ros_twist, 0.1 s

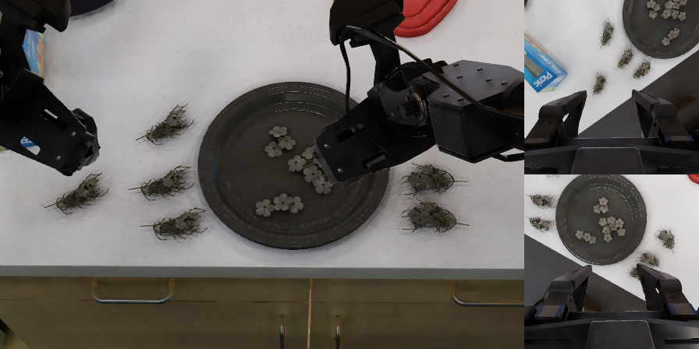R 413 -67 150, 33 20 -92, 53 -85 0, 66. L 414 233 171, 33 -23 -91, -58 -81 0, 66. Camera -1 -1 852, 48 5 -88, 3 -100 -4

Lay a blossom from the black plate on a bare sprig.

right_twist: {linear: {x: 0.069, y: 0.021, z: -0.095}, angular: {x: -0.02, y: 0.10, z: 0.49}}
right_gripper: {position: 0.029}
left_twist: {linear: {x: 0.080, y: -0.032, z: -0.103}, angular: {x: -0.07, y: 0.05, z: -0.42}}
left_gripper: {position: 0.025}
